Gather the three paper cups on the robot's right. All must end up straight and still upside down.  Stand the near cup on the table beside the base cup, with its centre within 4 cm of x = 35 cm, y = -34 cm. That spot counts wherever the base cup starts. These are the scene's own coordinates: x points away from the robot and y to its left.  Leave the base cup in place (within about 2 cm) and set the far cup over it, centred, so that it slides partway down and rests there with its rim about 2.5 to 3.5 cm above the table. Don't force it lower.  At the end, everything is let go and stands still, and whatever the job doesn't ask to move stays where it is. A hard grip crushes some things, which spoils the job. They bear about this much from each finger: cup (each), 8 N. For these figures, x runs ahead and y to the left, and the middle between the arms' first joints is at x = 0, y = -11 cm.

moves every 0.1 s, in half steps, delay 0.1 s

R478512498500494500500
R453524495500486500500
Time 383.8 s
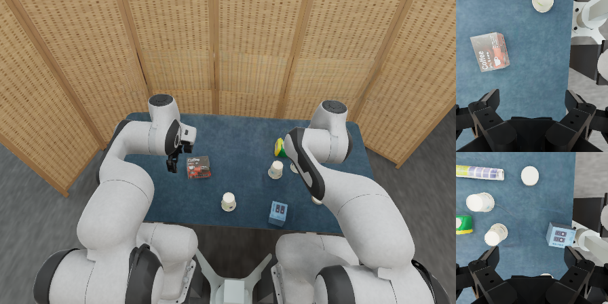C557 R576716375500600500490500400085e567631257 L452718381499600498490498400085e443631265

R427536491500478500500
R410548489500472500500
R404554487500470502500
R406554485500468504500
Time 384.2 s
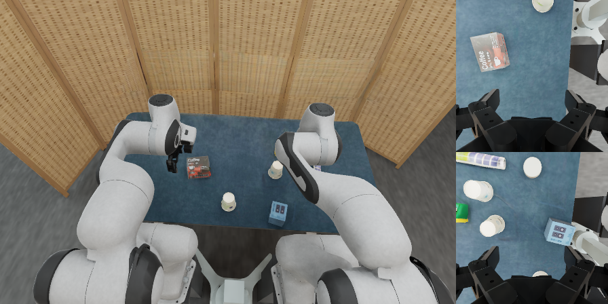C557 R567719375502600500500500400085e568631257 L452718381499600498490498400085e443631265

R408556487500468504500
R408556487498468504500
R433544491498476504500
R431544493498476502490
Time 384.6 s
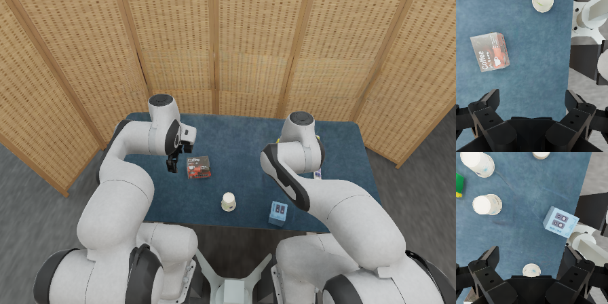C557 R554725373502600501514501401085e570630258 L452718381499600498490498400085e443631265

R427546493498474504490
R415552492498470504490
R433544493496478502500
R429548491496476502500
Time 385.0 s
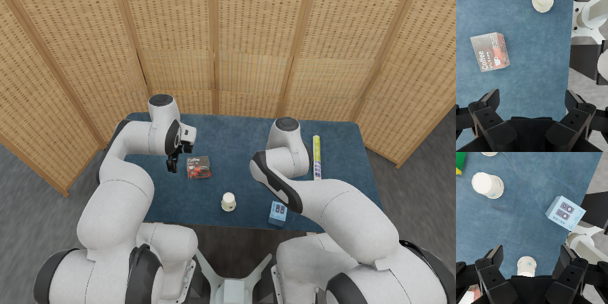C557 R544730372501600501526501403075e572629261 L452718381499600498490498400085e443631265

R425548491496474502500
R413554491496472504500
R431544491496478504500
R431548489496476504500
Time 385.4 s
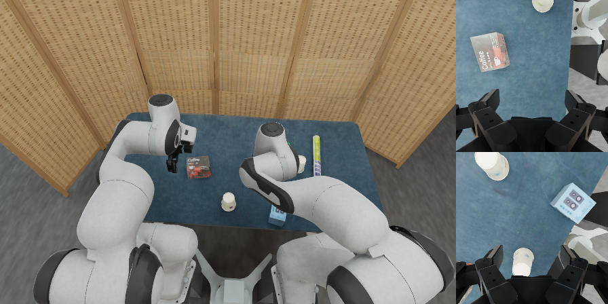C557 R534735371502600501537501407075e572627266 L452718381499600498490498400085e443631265

R427550491496474502500
R417554490496470502500
R431546491496478502500
R429550491494476505500
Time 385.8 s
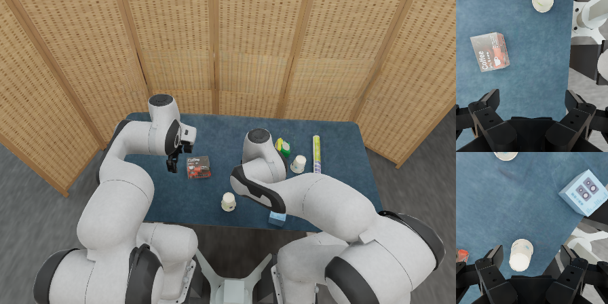C557 R525741369502600502548501412075e570625272 L452718381499600498490498400085e443631265

R427554495494476505500
R417560494496472504500
R433550495494478503500
R437558494494474503500
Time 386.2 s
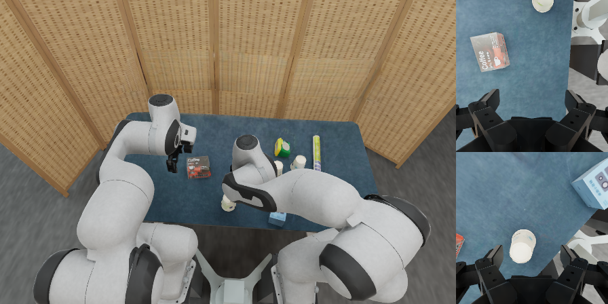C557 R516747368501600502558501418075e568624280 L452718381499600498490498400085e443631265

R443560498494474503500
R448560499496472502500
R458550498496478500500
R468548499496480500500
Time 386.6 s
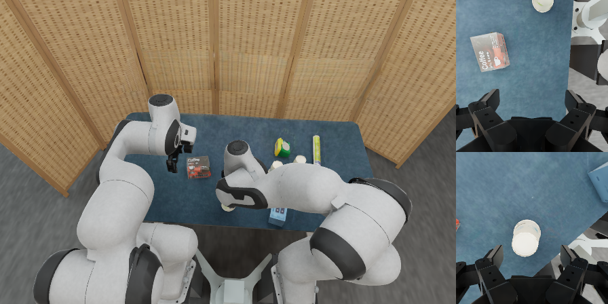C557 R508754367500600501566501425075e564623288 L452718381499600498490498400085e443631265

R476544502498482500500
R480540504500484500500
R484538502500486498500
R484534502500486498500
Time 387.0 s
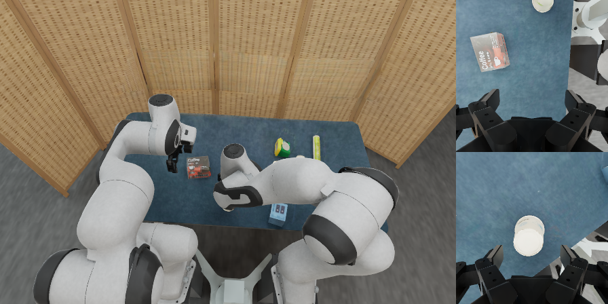C557 R505760367499600500571501429075e561623295 L452718381499600498490498400085e443631265

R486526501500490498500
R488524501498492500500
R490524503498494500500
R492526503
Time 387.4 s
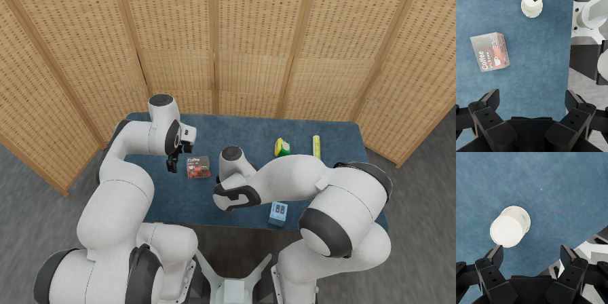C557 R504762367500600500573500431075e560624298 L452718381499600498490498400085e443631265

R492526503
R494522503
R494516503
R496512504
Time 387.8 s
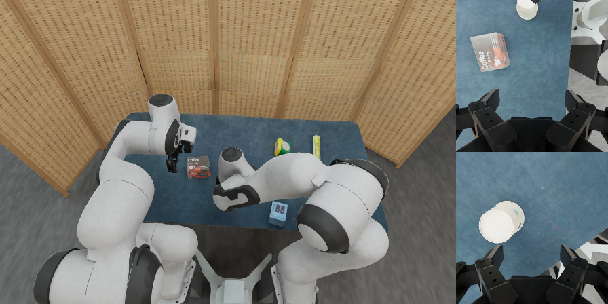C557 R504764367499600500573500432075e559624300 L452718381499600498490498400085e443631265

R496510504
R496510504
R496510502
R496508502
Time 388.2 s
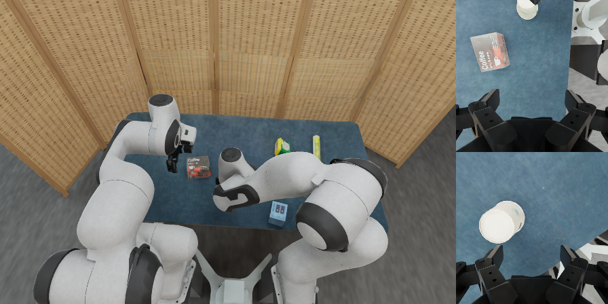C557 R504765367500600500574500433075e559624301 L452718381499600498490498400085e443631265

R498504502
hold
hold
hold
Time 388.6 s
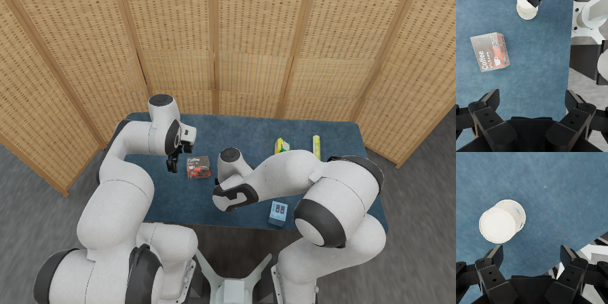C557 R503766367500600499574500433075e558624303 L452718381499600498490498400085e443631265

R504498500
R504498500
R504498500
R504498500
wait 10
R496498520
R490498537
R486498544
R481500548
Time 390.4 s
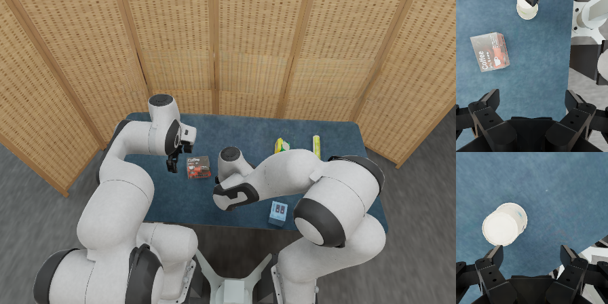C557 R504765369500600501575500434075e558624303 L452718381499600498490498400085e443631265

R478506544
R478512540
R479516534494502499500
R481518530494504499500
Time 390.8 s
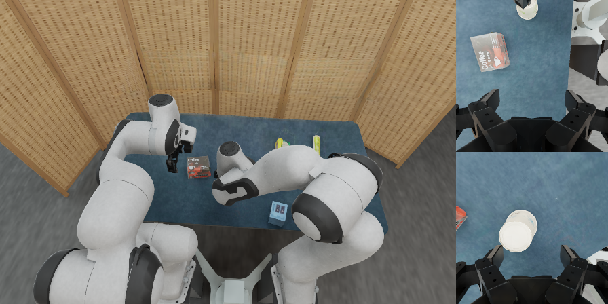C557 R502764375499600503575502434075e558625305 L452718381499600498490498400085e443631265

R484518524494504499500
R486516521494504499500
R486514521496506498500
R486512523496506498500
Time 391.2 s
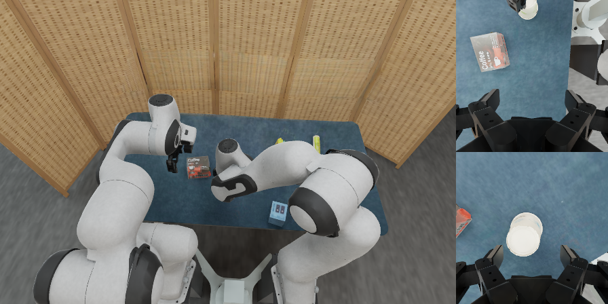C557 R501764378500600502576502435075e557625308 L452718381499600498490498400085e443631265

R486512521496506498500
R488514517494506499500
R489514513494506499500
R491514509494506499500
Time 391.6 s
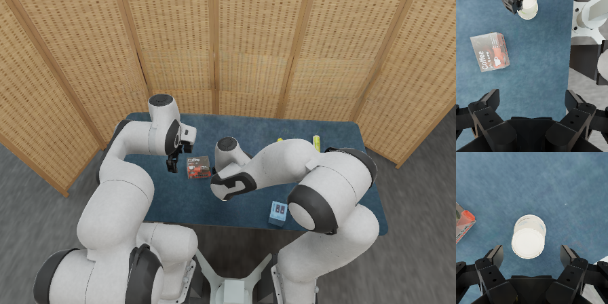C557 R500764380499600502576502435075e557626310 L452718381499600498490498400085e443631265

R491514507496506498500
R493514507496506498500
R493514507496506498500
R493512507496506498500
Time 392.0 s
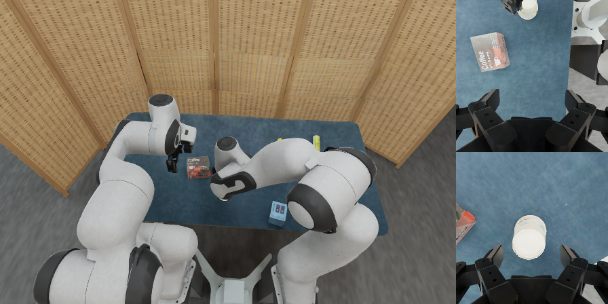C557 R500764380500600502576501435075e556626311 L452718381499600498490498400085e443631265

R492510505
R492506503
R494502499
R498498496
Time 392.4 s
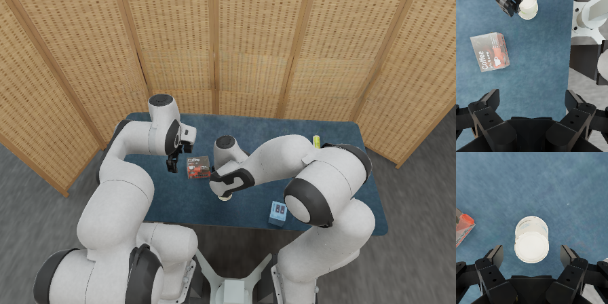C557 R499766381500600500574500433075e556627314 L452718381499600498490498400085e443631265

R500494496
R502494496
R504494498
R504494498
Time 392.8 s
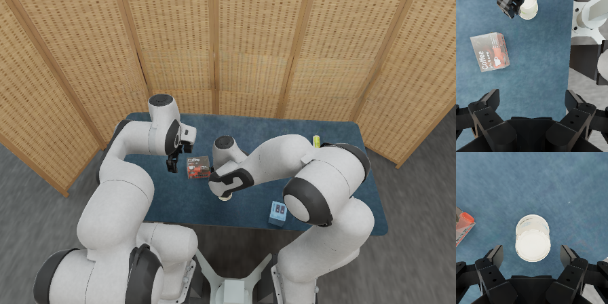C557 R499766381500600500574500433075e555627314 L452718381499600498490498400085e443631265

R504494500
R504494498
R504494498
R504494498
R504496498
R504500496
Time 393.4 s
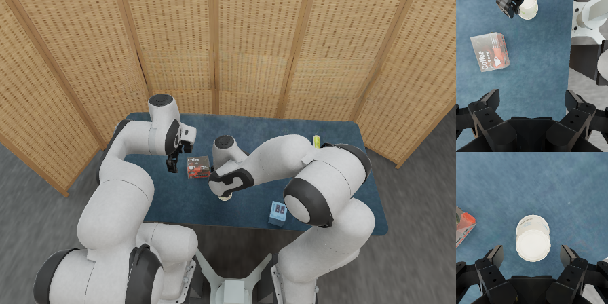C557 R499766381500600500574500433075e555627314 L452718381499600498490498400085e443631265

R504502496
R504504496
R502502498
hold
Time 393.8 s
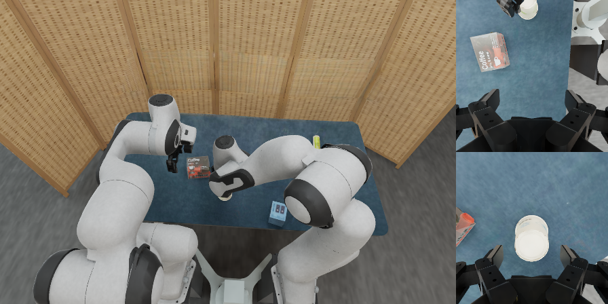C557 R499766381501600500574499433075e556627313 L452718381499600498490498400085e443631265

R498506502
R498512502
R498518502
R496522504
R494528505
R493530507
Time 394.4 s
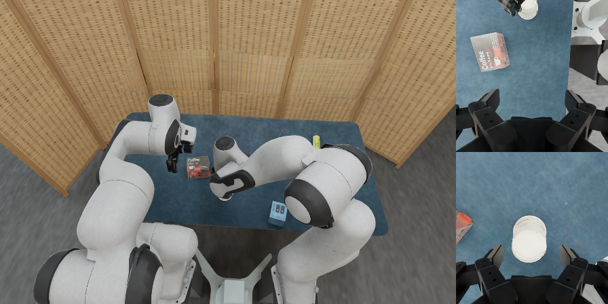C557 R500766380501600500575499433075e556627313 L452718381499600498490498400085e443631265

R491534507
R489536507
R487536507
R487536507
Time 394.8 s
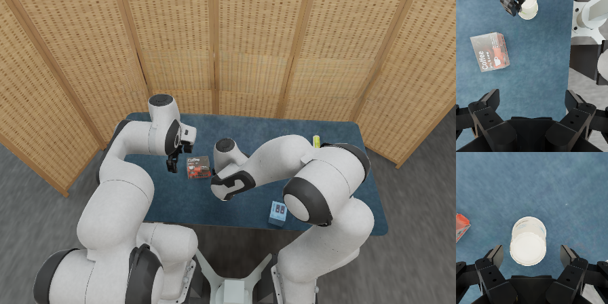C557 R500769380502600501575499433075e555627315 L452718381499600498490498400085e443631265

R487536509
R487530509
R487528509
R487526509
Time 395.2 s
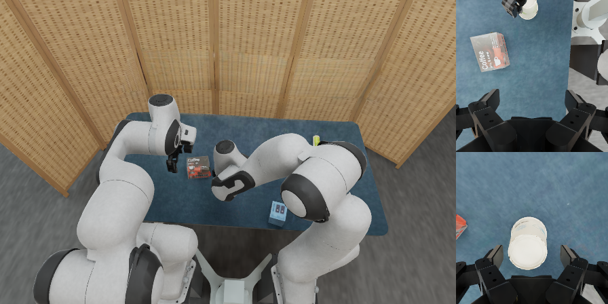C557 R500771380502600501575499433075e555628317 L452718381499600498490498400085e443631265

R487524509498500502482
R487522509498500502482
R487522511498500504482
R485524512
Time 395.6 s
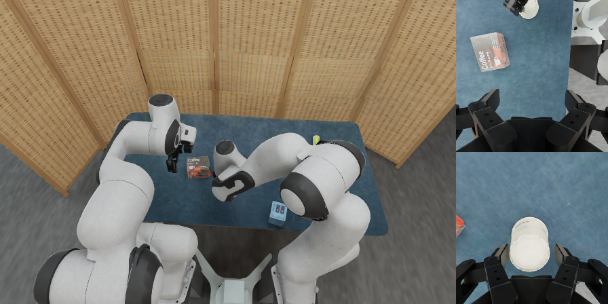C557 R500772380502600500575499433059e554628318 L452718381499600498490498400085e443631265

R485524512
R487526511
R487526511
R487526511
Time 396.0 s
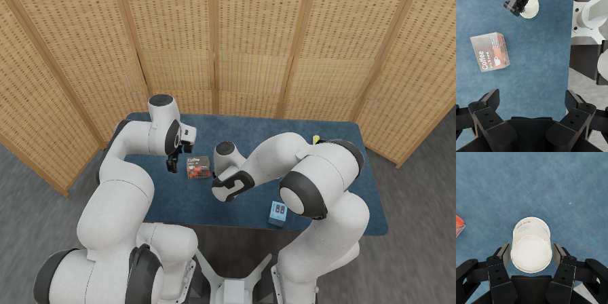C557 R500773380501600501575500433057e554629319 L452718381499600498490498400085e443631265

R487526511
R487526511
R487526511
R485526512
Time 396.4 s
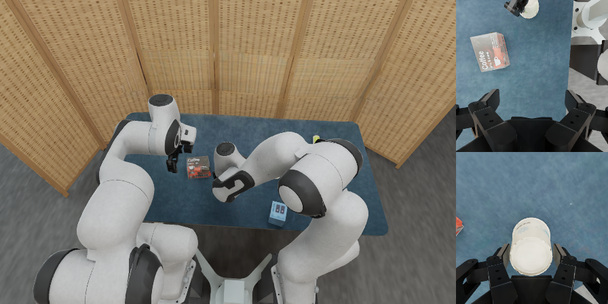C557 R500774380501600500575500434057e554629320 L452718381499600498490498400085e443631265

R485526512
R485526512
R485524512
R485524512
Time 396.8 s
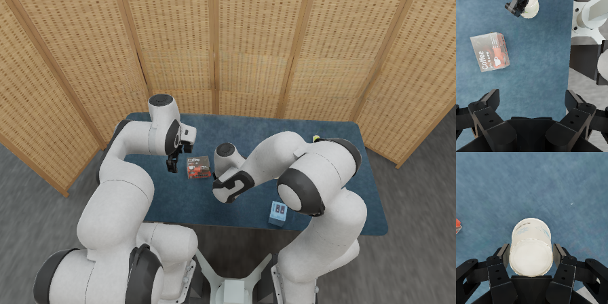C557 R500776380501600500575500434057e553630321 L452718381499600498490498400085e443631265

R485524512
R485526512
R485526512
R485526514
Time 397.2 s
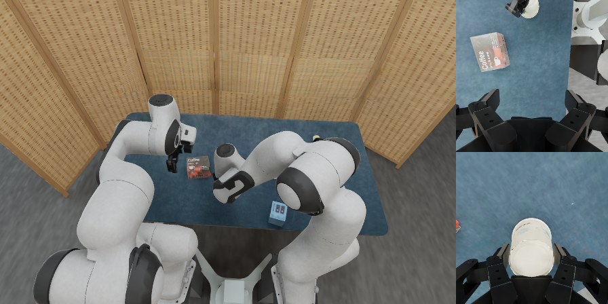C557 R500777380501600500575500434057e553630321 L452718381499600498490498400085e443631265

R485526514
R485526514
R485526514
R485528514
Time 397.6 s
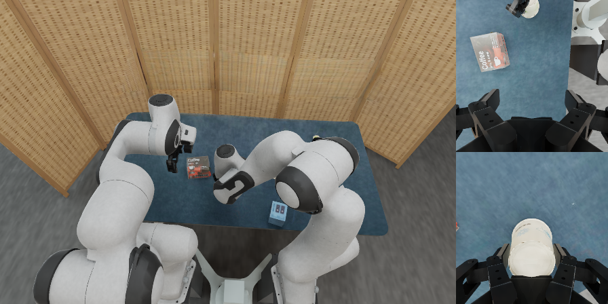C557 R500777380501600501575500434057e553630322 L452718381499600498490498400085e443631265

R485530514
R500500500500500500500
hold
hold
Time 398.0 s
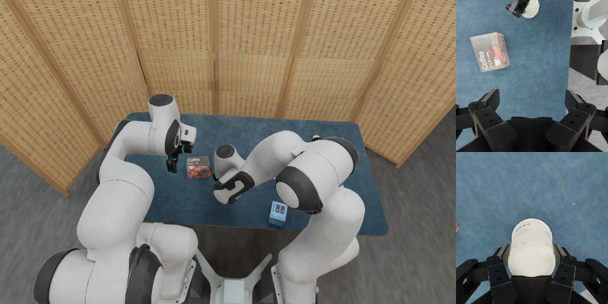C557 R500777380501600501575500434057e553630321 L452718381499600498490498400085e443631265

hold
R500474500
R500446500
R500410500
R498382498
R498380498498500504500
R498388498
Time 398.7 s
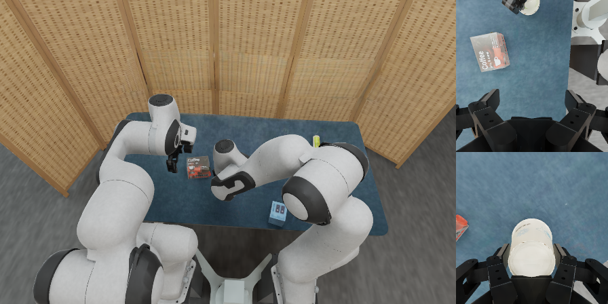C557 R500767380502600501574499433057e555627313 L452718381499600498490498400085e443631265

R498416498496498504500
R498442498494498505500
R494472499494498505500
R490492501494496505500
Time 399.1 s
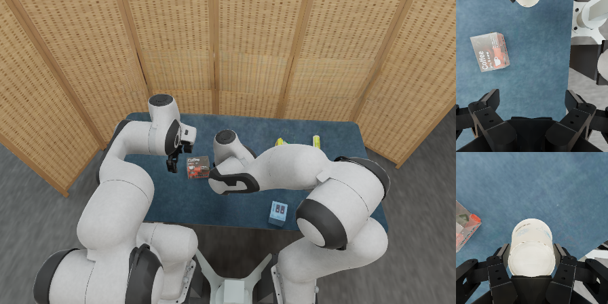C557 R502753380502600503573500432057e560624301 L452718381499600498490498400085e443631265

R488502501492496505500
R488504501492496505500
R488504501492496505500
R488504501494498505500
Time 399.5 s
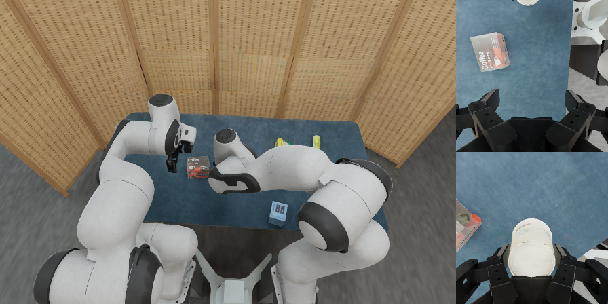C557 R502752379502600502574500432057e560624300 L452718381499600498490498400085e443631265

R488504503494498505500
R490504505
R492504505
R494504505
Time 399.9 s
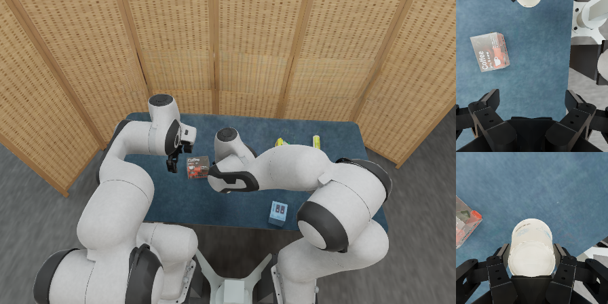C557 R501752379500600501574500433057e560624300 L452718381499600498490498400085e443631265

R496504502
hold
hold
hold
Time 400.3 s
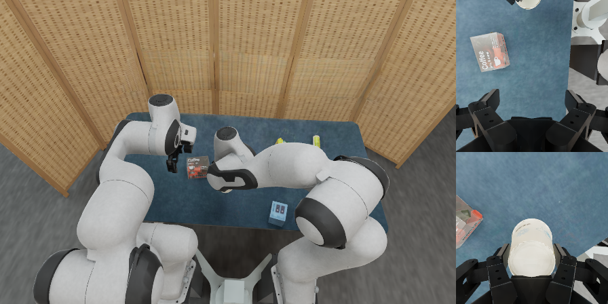C557 R500753380500600499574500433057e559624302 L452718381499600498490498400085e443631265

hold
R528498499
R554498501
R584496500
R606494497
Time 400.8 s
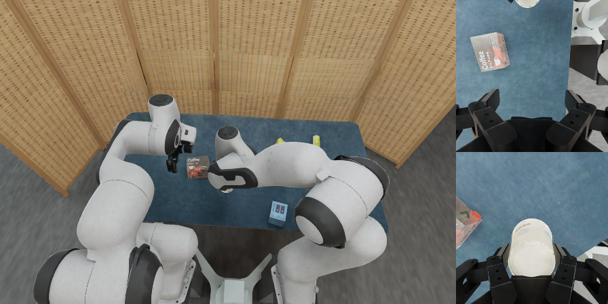C557 R502753380500600498575499433057e560624302 L452718381499600498490498400085e443631265

R616490493
R617488488
R615486487
R611486487
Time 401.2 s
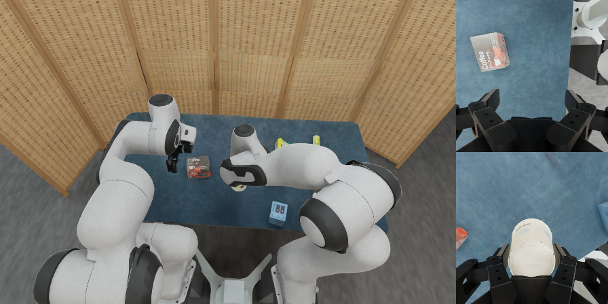C557 R517754382500600497574498433057e563623298 L452718381499600498490498400085e443631265

R583488486
R581490486
R585492486
R597492486
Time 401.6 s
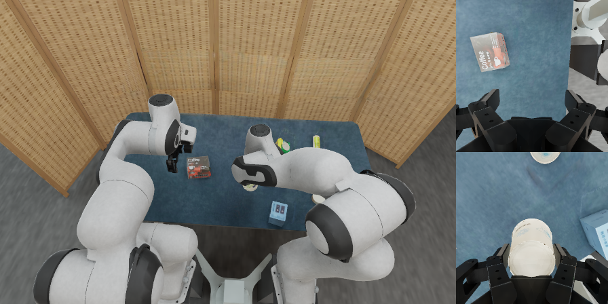C557 R530753382500600498574499433057e565623293 L452718381499600498490498400085e443631265

R581492488
R585492488
R587492487
R599492486506498497500
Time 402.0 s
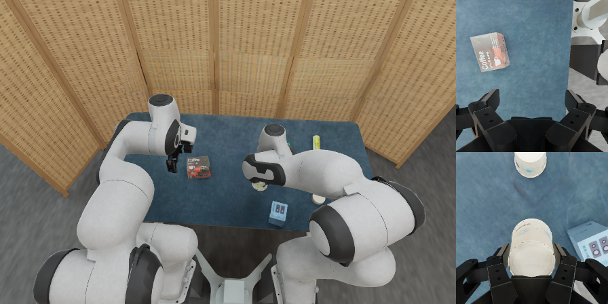C557 R541753382499600498574499433057e567623290 L452718381499600498490498400085e443631265

R581492486506498495500
R587492487506498495500
R589492487506498495500
R601494488504498496500
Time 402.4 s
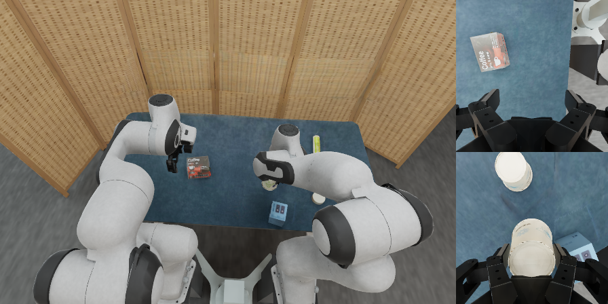C557 R552753383498600498574500432057e569623288 L452718381499600498490498400085e443631265

R583494486504498496500
R579514486504498496500
R573534485503496494500
R573548487503496494500
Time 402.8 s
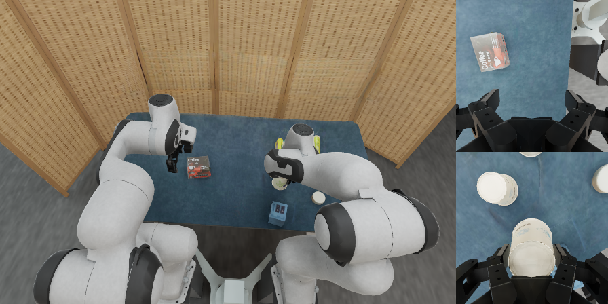C557 R564753383498600498573500432057e570623287 L452718381499600498490498400085e443631265

R555572488504496496500
R535584492
R520588494
R512570497
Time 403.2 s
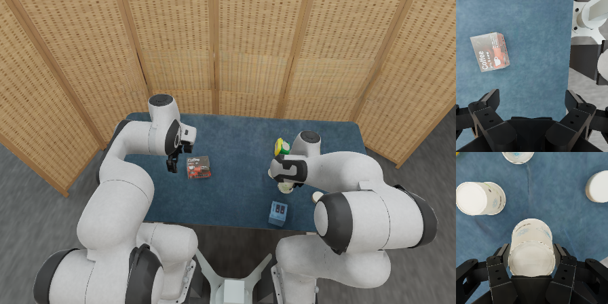C557 R571761381498600500573501432057e571623292 L452718381499600498490498400085e443631265

R508560497
R506548499
R506540501
R506534501
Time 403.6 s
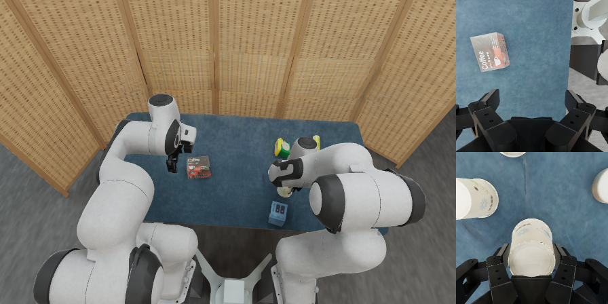C557 R572770381499600499574500432057e571623302 L452718381499600498490498400085e443631265

R504530500
R504522500
R504520500
R504520502
